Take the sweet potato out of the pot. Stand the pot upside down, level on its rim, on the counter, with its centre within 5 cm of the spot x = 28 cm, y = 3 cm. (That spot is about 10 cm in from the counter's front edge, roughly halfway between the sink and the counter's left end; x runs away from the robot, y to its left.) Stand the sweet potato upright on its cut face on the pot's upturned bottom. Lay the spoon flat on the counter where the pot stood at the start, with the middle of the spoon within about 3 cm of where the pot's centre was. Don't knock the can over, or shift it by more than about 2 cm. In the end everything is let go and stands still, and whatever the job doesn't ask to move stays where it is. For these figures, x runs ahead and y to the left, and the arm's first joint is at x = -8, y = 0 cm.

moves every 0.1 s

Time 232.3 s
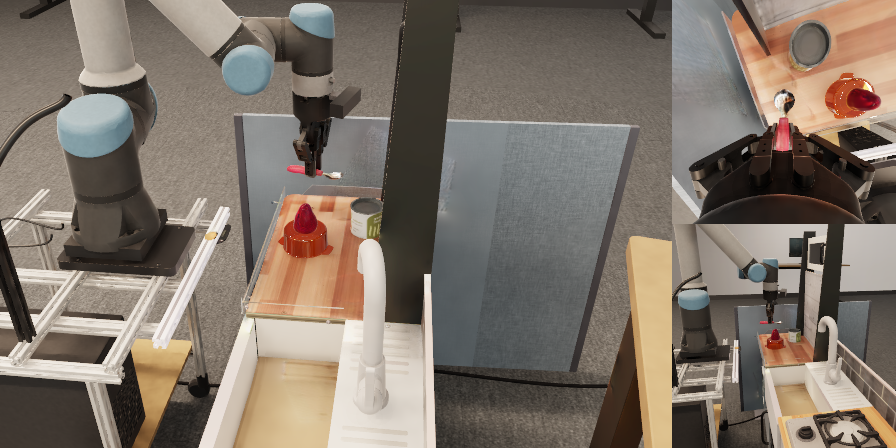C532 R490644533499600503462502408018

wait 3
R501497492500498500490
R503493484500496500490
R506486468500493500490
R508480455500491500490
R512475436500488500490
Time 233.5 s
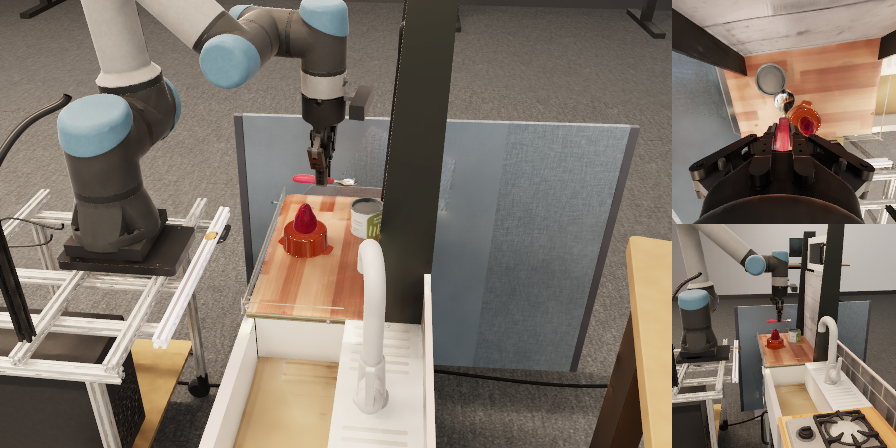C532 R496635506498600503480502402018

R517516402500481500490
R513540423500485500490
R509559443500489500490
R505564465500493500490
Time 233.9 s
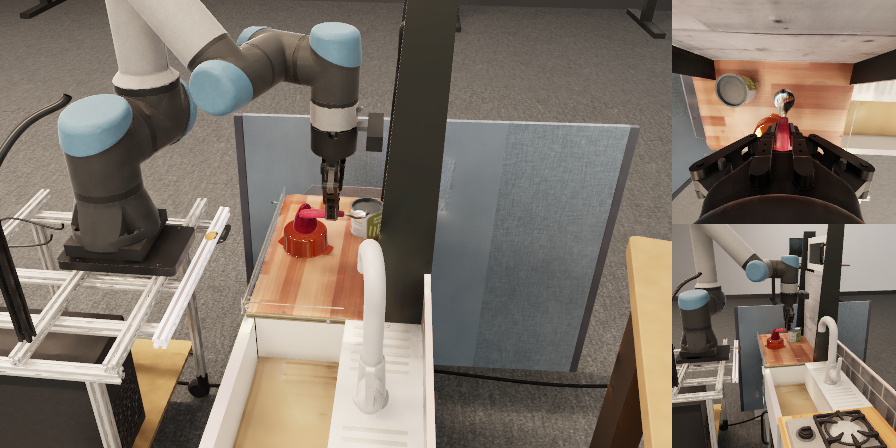C532 R500643486498600503493502400018

R501565481500496500490
R499554491
R498544497
R498533499
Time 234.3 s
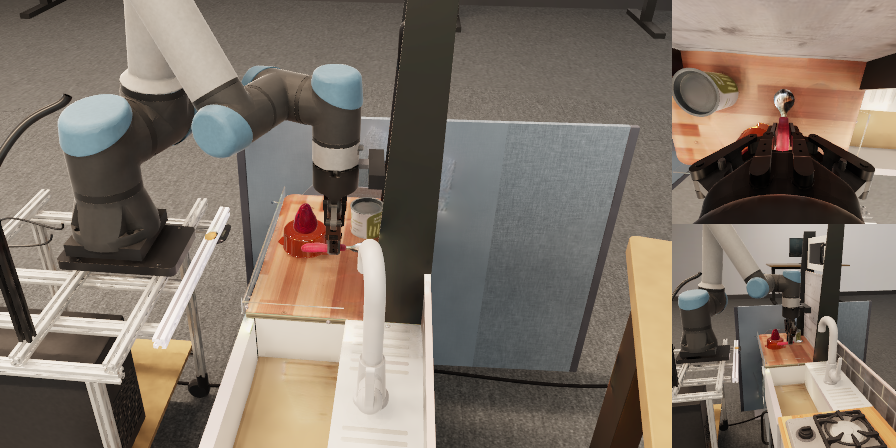C532 R500656483498600502496502400018

R498524500
R498516501
R498510501
R498506501
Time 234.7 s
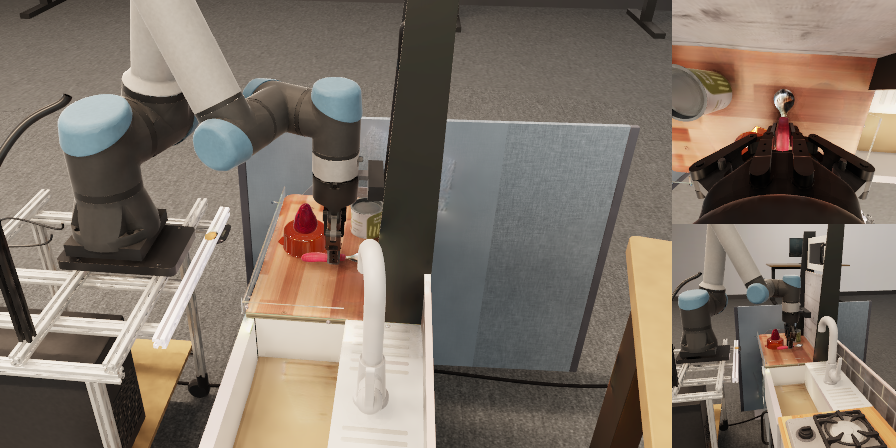C532 R500660483498600502496502400018

R499504501
R499503501
R499502501
hold
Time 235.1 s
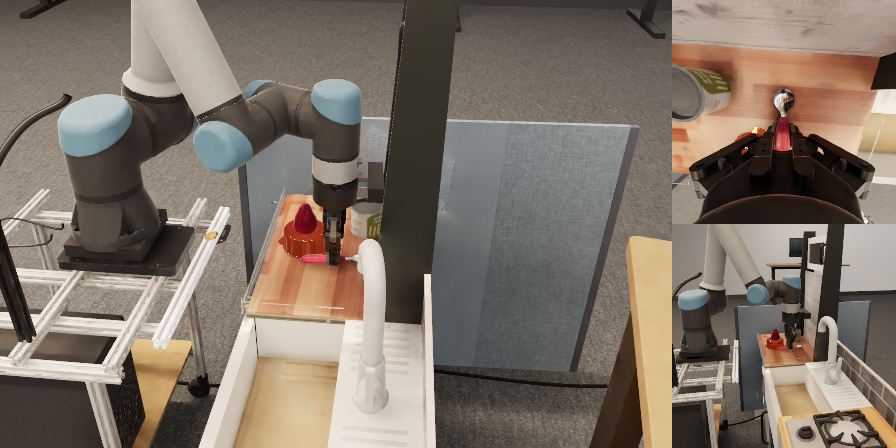C532 R500661483498600502496502400018

hold
hold
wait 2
R500499500500500500515
R500499500500500500515
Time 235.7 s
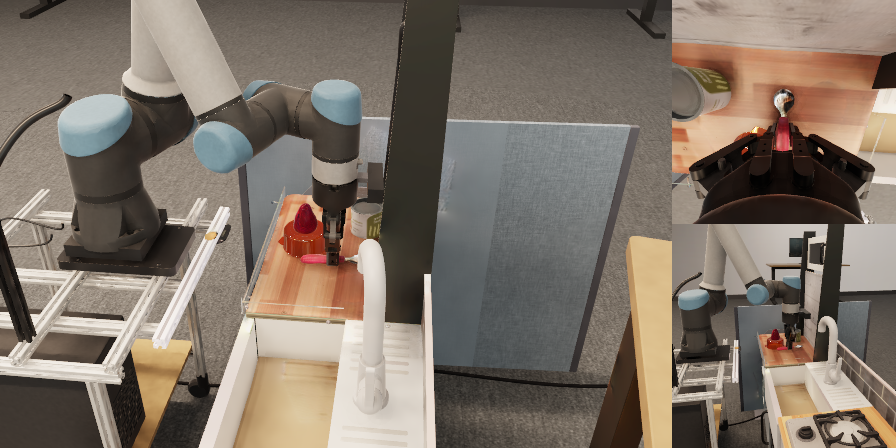C532 R500661483498600503496502400018

R500499500500500500515
R500499500500500500515
R500494499500500500512
R500490499
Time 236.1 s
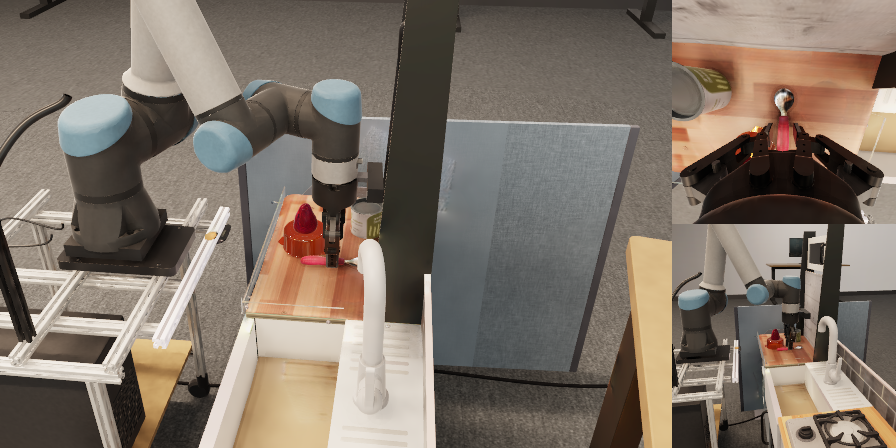C532 R500661483498600503496502400032

R500479499
R500470499
R494456500
R488445500
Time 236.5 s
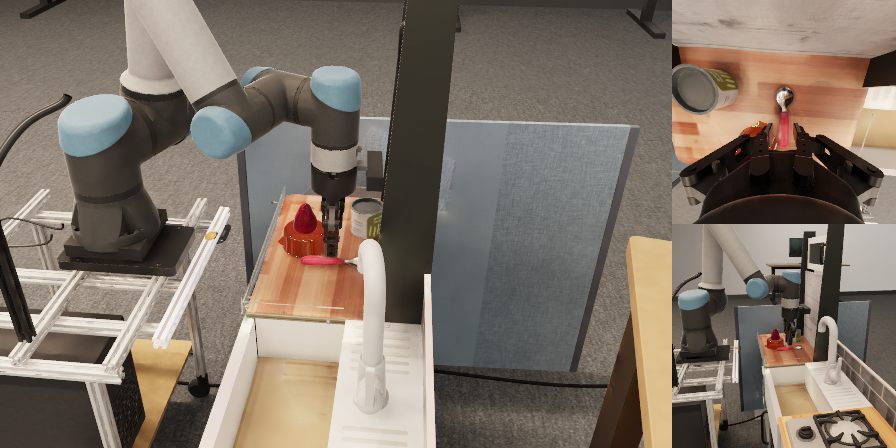C532 R499654483497600503496503400033

R482440501
R479438501
R481445501
R484453500
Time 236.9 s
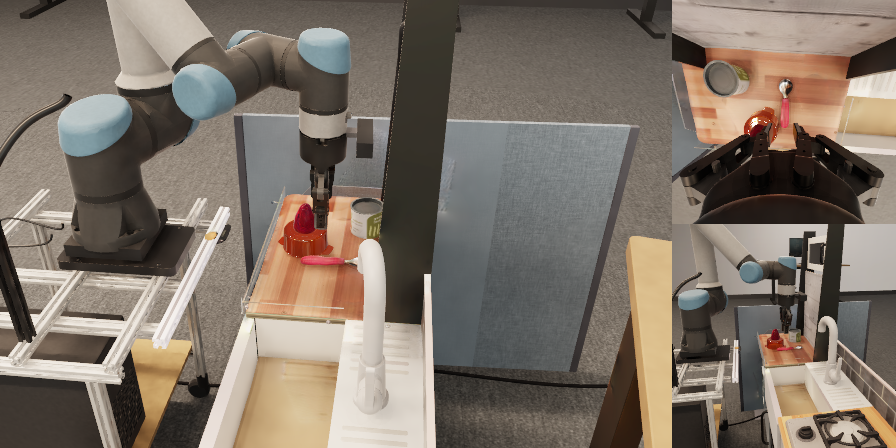C532 R495640484497600503496503400033

R489468500
R494480499
R497489499
R499494499
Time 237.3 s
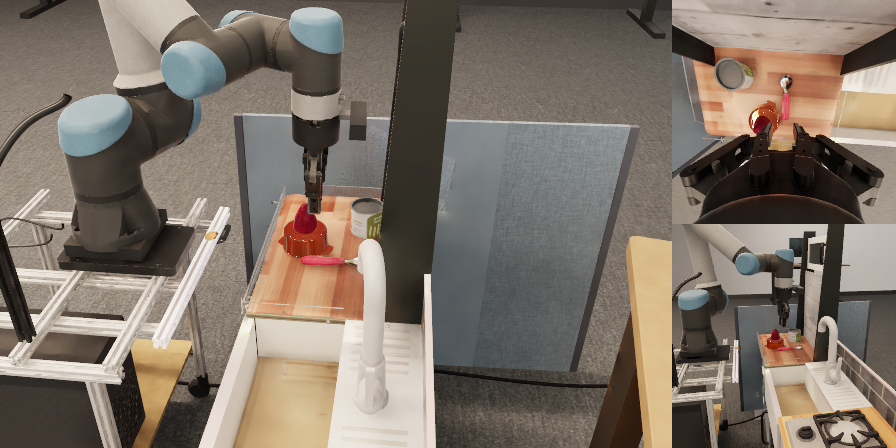C532 R492634484497600503496503400033

R500497498
R501498498
R501499498
hold
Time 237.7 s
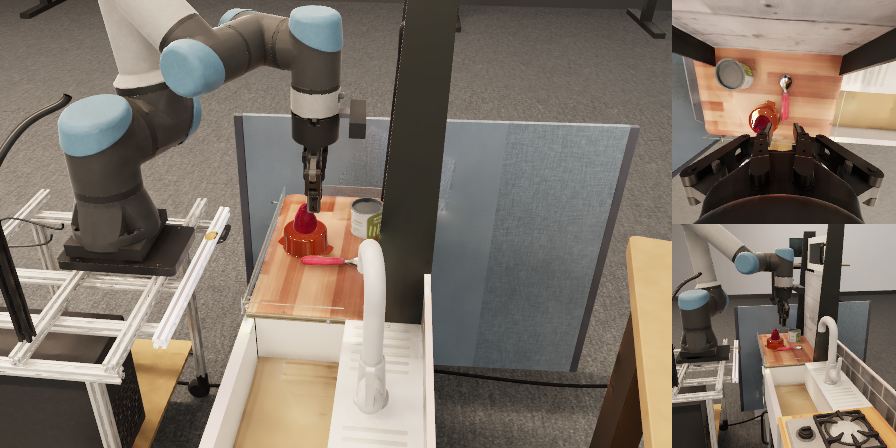C532 R492633484498600503496502400033

hold
hold
hold
hold
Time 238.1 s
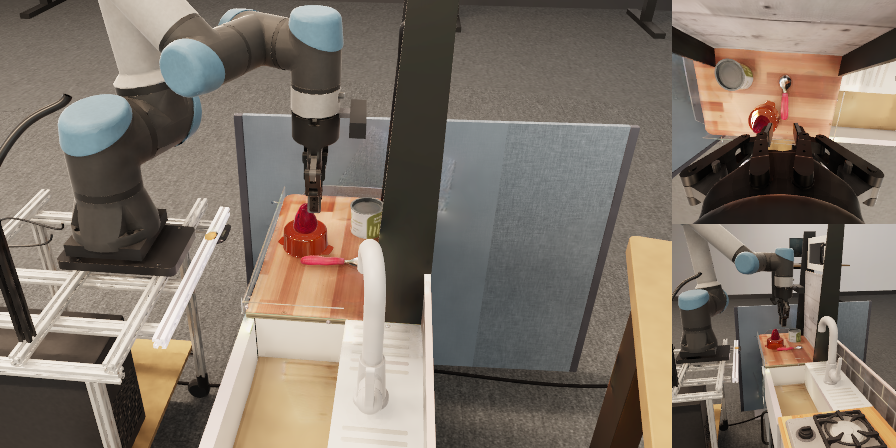C532 R493633484498600503496502400033

hold
hold
hold
hold
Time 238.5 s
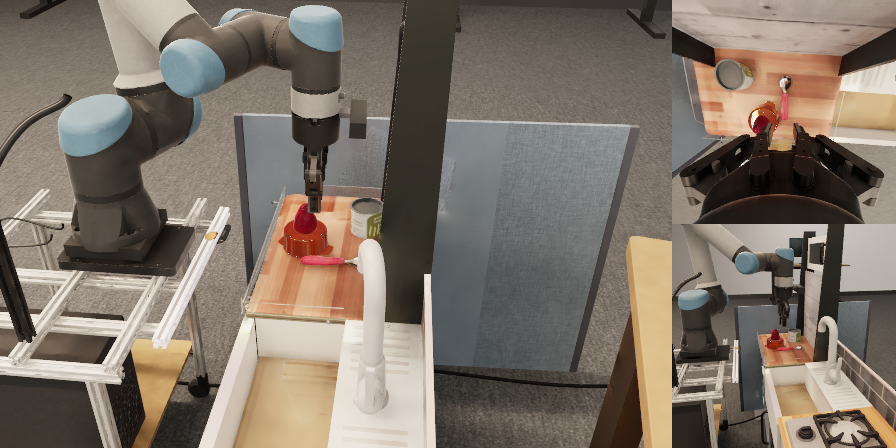C532 R493633483498600502496502400033

hold
hold
hold
hold
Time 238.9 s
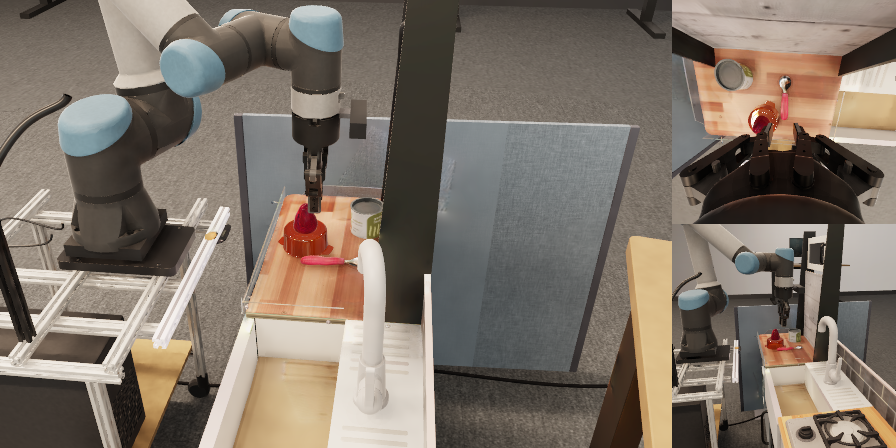C532 R493633483498600502496502400033

done
